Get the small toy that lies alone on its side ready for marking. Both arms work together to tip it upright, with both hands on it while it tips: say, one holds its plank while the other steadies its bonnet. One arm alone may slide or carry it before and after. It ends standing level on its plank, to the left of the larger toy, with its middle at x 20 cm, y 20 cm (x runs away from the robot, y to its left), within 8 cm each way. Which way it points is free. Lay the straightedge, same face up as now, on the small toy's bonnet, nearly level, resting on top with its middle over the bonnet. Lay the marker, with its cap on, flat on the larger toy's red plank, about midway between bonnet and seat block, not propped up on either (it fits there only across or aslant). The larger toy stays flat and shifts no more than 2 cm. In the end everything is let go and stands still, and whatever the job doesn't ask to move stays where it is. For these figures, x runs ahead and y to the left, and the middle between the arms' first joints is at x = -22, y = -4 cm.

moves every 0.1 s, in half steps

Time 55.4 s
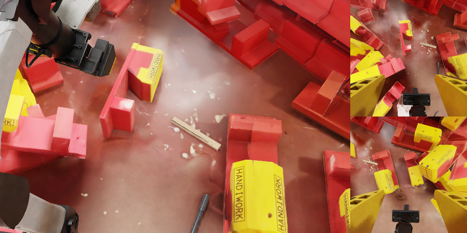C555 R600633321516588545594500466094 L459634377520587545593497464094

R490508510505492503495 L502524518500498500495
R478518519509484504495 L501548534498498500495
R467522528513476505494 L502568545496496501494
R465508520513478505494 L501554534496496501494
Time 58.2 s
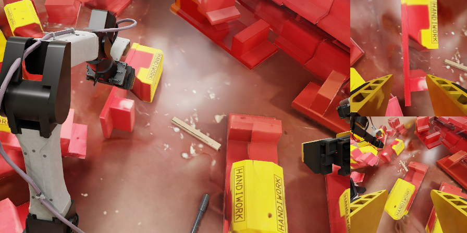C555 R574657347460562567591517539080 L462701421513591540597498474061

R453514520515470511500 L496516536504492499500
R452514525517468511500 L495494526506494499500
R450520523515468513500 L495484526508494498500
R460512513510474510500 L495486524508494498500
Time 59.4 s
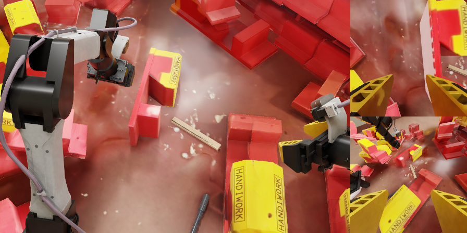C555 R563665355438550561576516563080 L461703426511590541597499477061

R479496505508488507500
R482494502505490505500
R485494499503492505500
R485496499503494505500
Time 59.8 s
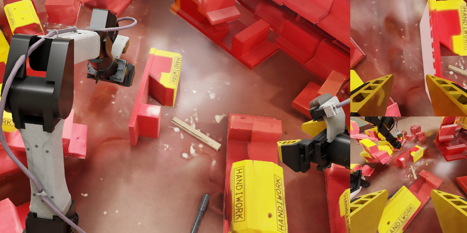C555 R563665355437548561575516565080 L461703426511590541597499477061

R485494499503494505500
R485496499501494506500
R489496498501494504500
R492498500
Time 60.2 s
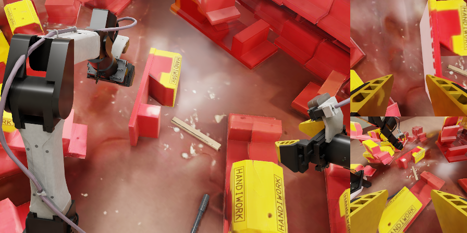C555 R561665355435547560573516567080 L461703426511590541597499477061

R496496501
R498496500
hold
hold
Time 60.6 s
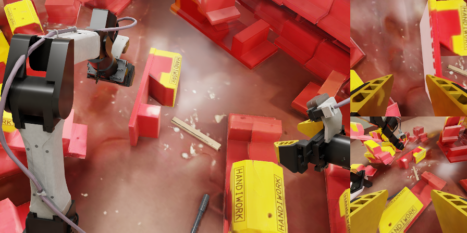C555 R561665355434546559572517567080 L461703426511590541597499477061

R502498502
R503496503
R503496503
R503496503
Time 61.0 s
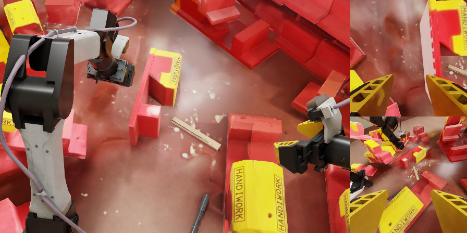C555 R561665355434547559572517567080 L461703426511590541597499477061

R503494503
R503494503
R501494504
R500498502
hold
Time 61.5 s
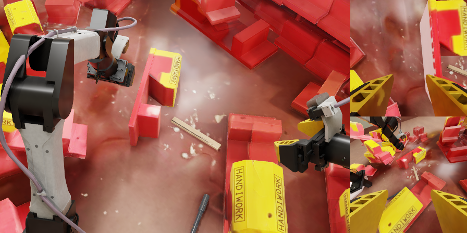C555 R561665355434546559572517567080 L461703426511590541597499477061

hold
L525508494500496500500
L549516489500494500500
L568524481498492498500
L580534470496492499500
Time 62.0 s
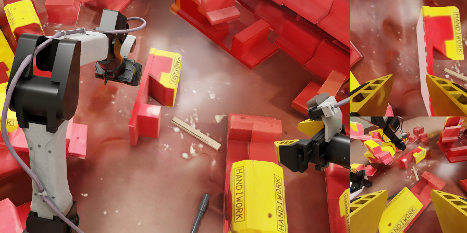C555 R561665355434546559572517567080 L468703427511589544598499479061

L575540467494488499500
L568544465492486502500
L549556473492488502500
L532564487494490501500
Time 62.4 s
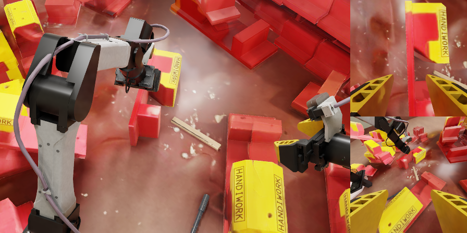C555 R561665355434546559572516567080 L479708425510589544598498482061

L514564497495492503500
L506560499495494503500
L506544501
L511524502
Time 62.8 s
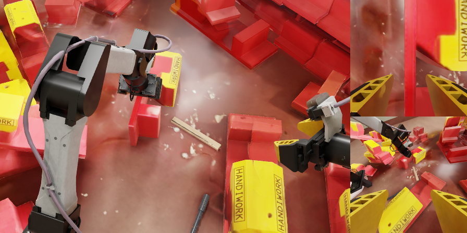C555 R561665355434546559572516567080 L479718426507590543599499486061

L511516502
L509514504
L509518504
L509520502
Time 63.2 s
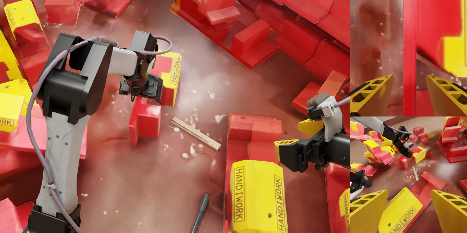C555 R561665355434546559572516567080 L480720427508590543599499486061

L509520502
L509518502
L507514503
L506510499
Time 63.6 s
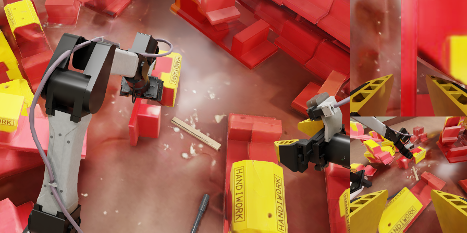C555 R561665355434546559572516567080 L480723428507590543599499486061

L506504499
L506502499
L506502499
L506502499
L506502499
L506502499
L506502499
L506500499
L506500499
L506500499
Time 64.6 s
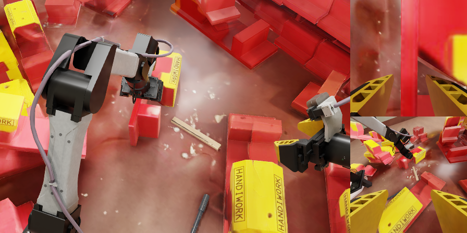C555 R561665355434546559572516567080 L480723428507590543599499486060

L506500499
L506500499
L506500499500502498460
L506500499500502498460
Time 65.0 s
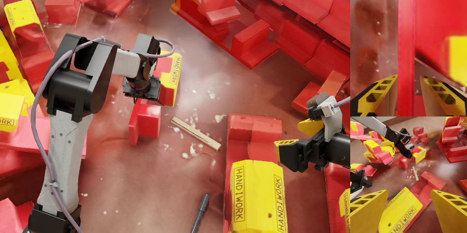C555 R561665355434546559572516567080 L480723428506590543599500486030

L499500496498502498462
L501502496497502497479
L505502495497502497485
L505502495497502495485
L505502495497502497485
R489510506504494501500 L505472497497502497490
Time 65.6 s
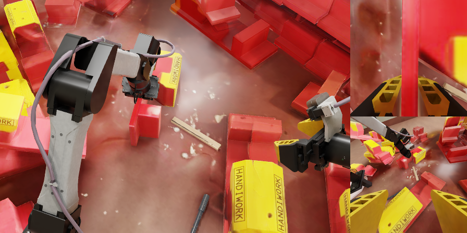C555 R561665356434546560572515568080 L480723428504590544599501487016

R479520515507488505500 L506442499497502495490
R469532517508482507500 L507412503
R473536510502484508500 L508410508503504495490
R471536508504482507500 L509388512509504494490
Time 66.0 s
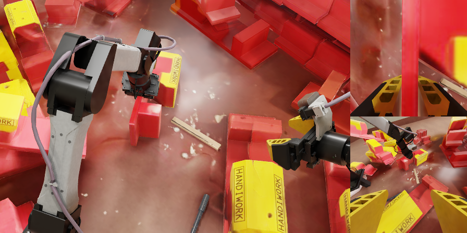C555 R557668359430542558568513572080 L480721427503593537599502488016

R470532513508480507500 L510362518513504493490
R465538516508476508500 L513336524517504492490
R473530508506482507500 L515348532523504491490
R484514503505488505500 L518358545530504487490
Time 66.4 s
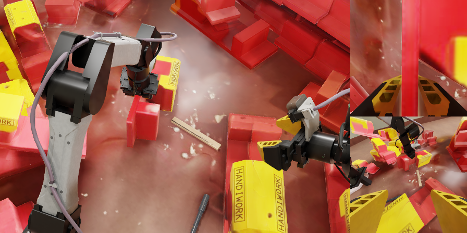C555 R553673361425539553561513578080 L479717422501596528599503487016

R494502499505492503500 L520364553534504486490
R496504499502494502500 L520364553534504486490
R496504499502494502500 L520364553534504486490
R498504498 L520364553534504486490
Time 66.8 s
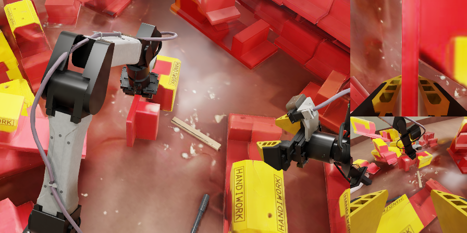C555 R553672361424538552560512579080 L479716422501596528599503486016

R498504500 L517368551534502486490
R497504503 L516372546530502487490
R486512511505490503500 L527372523525502491490
R476520520509484504500 L540382495517502492490
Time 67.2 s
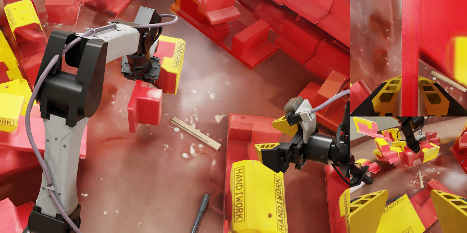C555 R551675361421537549557513581080 L482703427505593537599501484016

R469524527513480505500 L549396473511502494490
R478508523513486503500 L540422479511500494490
R478502523515486503500 L546440478513498493490
R477504527515484505500 L549450471513496493490
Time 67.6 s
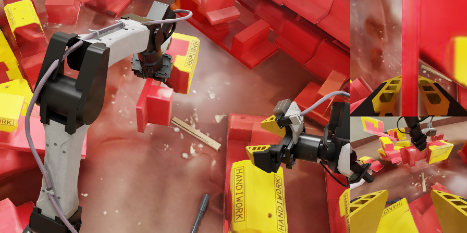C555 R547680364416533544549511586080 L491697422508593537598499479016

R472514531515480505500 L554454457511494494490
R478512521513484503500 L542462460509496496490
R478508523515484503500 L541472452505496497490
R475506526517484504500 L538482449503494497490
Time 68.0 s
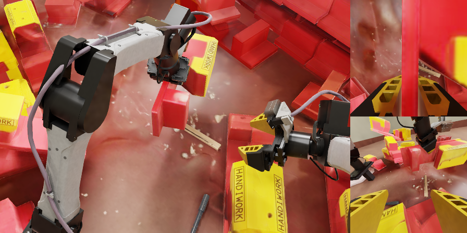C555 R543684367412529537541508591080 L502693416512592538597497476016

R470514531517480504500 L541486442504492499490
R476512522513484505500 L528484451504492499490
R478512521513484505500 L532480450506492499490
R476512524515484505500 L532478450506492499490
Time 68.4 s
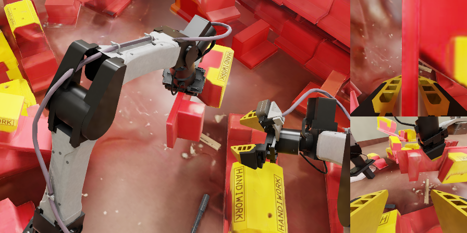C555 R539688371408524531533504594080 L511694407514592537596496474016

R471518529517480504500 L537478447508492500490
R476514520513484503500 L526480458508492500490
R465508518511490504500 L505482474506490501490
R453502520509496502500 L482482492507488503490
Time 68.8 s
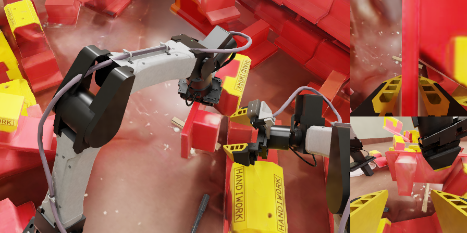C555 R534690375405520525525494597080 L520694400516592536595495471016

R442506517 L470480502507486503490
R446520506484502501500 L469480507509486502490
R460532503476506501500 L469480507509488502490
R480530502477508499500 L469480507509488502490
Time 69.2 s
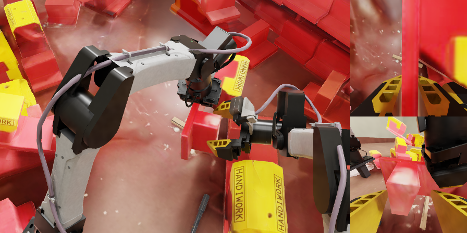C555 R525690377404518523521490597080 L519693399515592537596496473016

R487528505479508498500 L473482510509490502490
R487524505485508499500 L482486510507492503490
R485522505487506499500 L489496506504496501490
R484522503485506499500 L496504501
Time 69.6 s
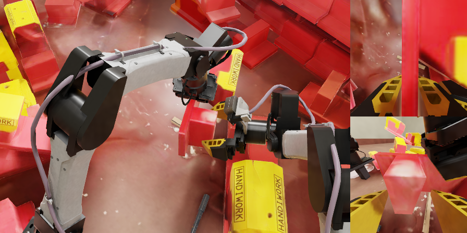C555 R522691377404518523522493597080 L516691401512590541597497477016

R485522505487506499500 L500506498
R485520507489506498500 L503504497
R485520507489506496500 L504500499
R491518506489508496500 L504500499
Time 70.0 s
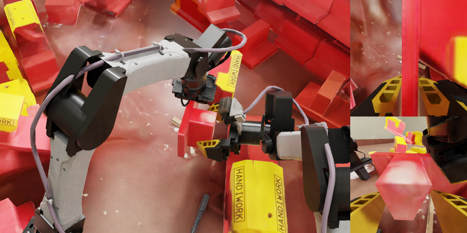C555 R519692377404519522522495597080 L516691401512591541597497477016

R498514509491508498500 L504500499
R504512507493508497500
R503514505491506498500
R503514503491506498500
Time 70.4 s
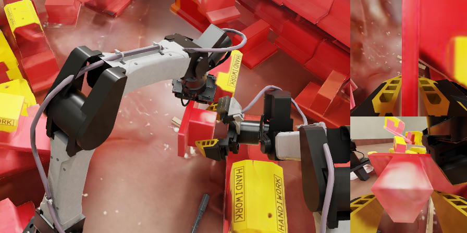C555 R519692378405519523523495597080 L516691401512591541597497477016

R503514503491506498500
R503512503493504497500
R502510502
R502506500
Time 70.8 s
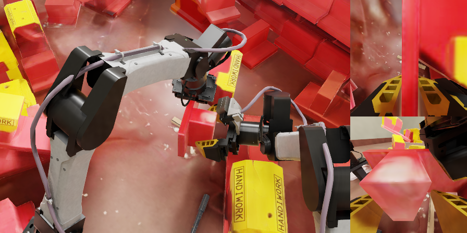C555 R519694378405521524524498597080 L516691401512591541597497477016

hold
hold
hold
hold
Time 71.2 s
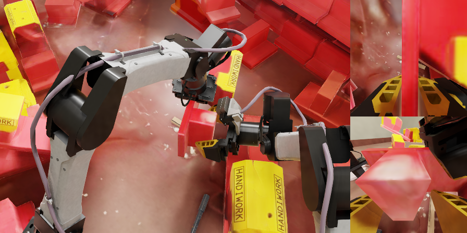C555 R519694378405521524525498597080 L516691401513591540597497476016

hold
R500498502502500502495
R500496502502500502495
R500498500502500502494
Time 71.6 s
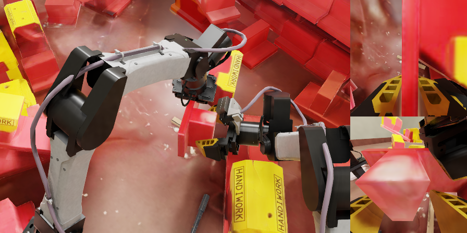C555 R519694378405521525525497597075 L516691401513591540597497476016

R500498500500500500494
R500500498498500500494
R500500498498500500494
R500500498498500500494
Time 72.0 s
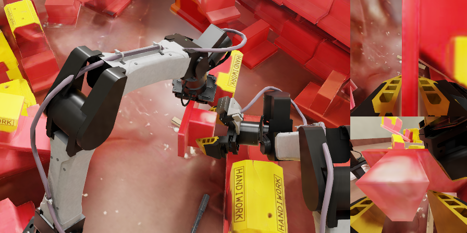C555 R519694379405521525525497597066 L516691401513591540597497476016

R500500498498500500494
R500500498498500500494
R500500500500500500494
R500500500500500500494
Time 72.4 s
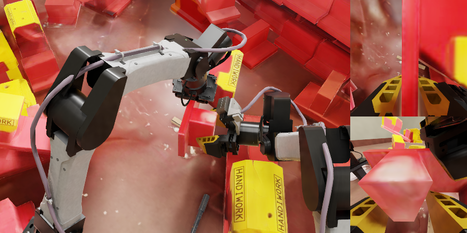C555 R519694378405520524524498597057 L516691401513590541597497476016

R500500502500500500494
R502500502502502500494
R501500504502502500494
R503500505502502498494
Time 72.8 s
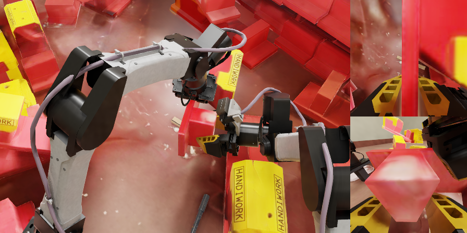C555 R518694377405520523523499597048 L516691401513590541597497476016

R504500507502502498494
R504498507503504497494
R504498509503504497494
R504498507504502499494
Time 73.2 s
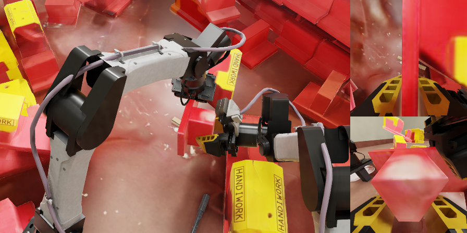C555 R518694377405520522523500597040 L516691402512590541597497477016

R502498508504502499494
R504496507504502499494 L503502495
R506498507504502499494 L505502495
R506498507504502499495 L505502495
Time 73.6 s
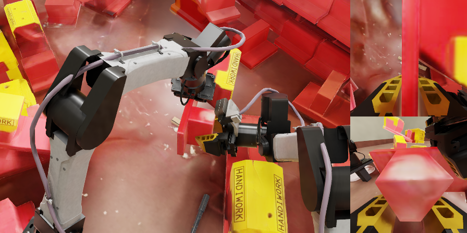C555 R517694377404520522522500597036 L515691402512590542597498477016

R506498507504502499495 L505502495
R506490509501502494507 L503500497495502485490
R506484511500502490500 L500498502489502470490
R507474515503502485500 L498494502486502456490
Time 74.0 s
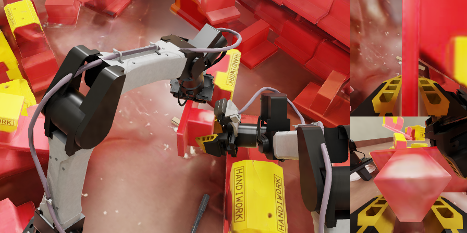C555 R518695377405523521522502598036 L515693402518590539597491477016

R506462517505502485500 L500484502487502448490
R504452520509504484500 L501474504486500444490
R506450519507504484500 L503472503485502442490
R504450520507504484500 L505476503483502440490
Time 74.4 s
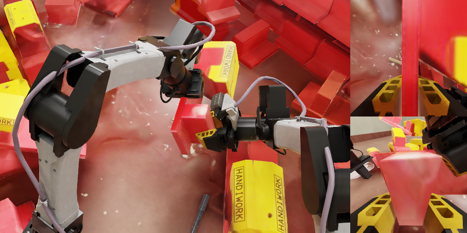C555 R518693378407531521522502597036 L515692404539585535592467479016

R504454518505502485500 L504480501482502438490
R501452516505502485500 L506482499480502439490
R499448515505500487500 L505480497480504437490
R497444515505500487500 L507476496480506435490
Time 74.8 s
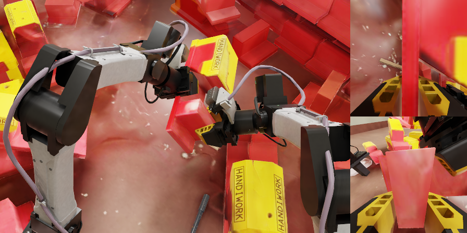C555 R517691380411541520523501597036 L514693405557575532582445484016

R495442515506500489500 L509472496479506433490
R493440514504500489500 L509470494479508431490
R492442512502500491500 L510474492478508429490
R488444509500500492500 L512478487476510429490
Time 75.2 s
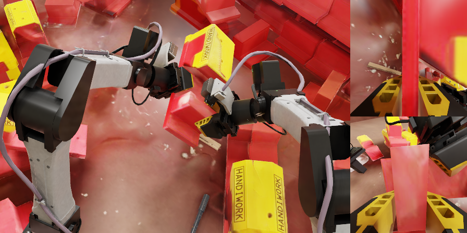C555 R517687383415549521522497597037 L513690408574558533564425487016

R485448505496500493500 L511484485472514430490
R482456502492502492500 L512492481471518431490
R479464498490502492500 L513502477469520431490
R480474492489502498500 L510510469469522450490
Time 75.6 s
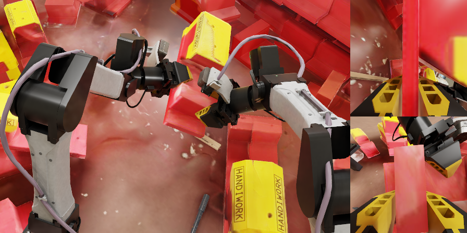C555 R517682386420555523523492597037 L514687411588534534539409489016

R477478491485502499500 L505514468468522456490
R476480491485500497500 L504512471469522453490
R476480495489500498500 L502512473472520457490
R472488494488498501500 L496520472471520459490
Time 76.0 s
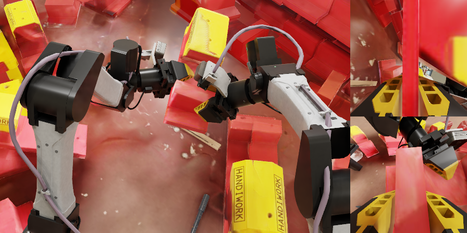C555 R517679387423559523523492597037 L515684412594515531518402492016

R470496492485498499500 L496530472468520458490
R472504494485500499500 L496536470468518468490
R476512491484500501500 L494542471470518484490
R482512492486500503500 L494538475476514493490
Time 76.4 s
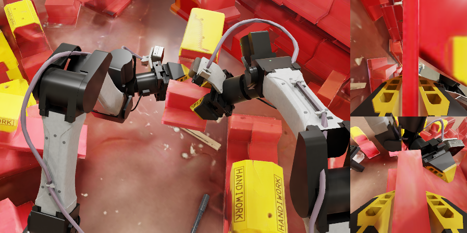C555 R514677387424562521523496597036 L515684411596502527502400498016

R484512493493498504500 L495532479483510496490
R487512495495496503500 L494528483487508497490
R487512495495496503500 L494528483487508499490
R489512496 L495528485488508501490
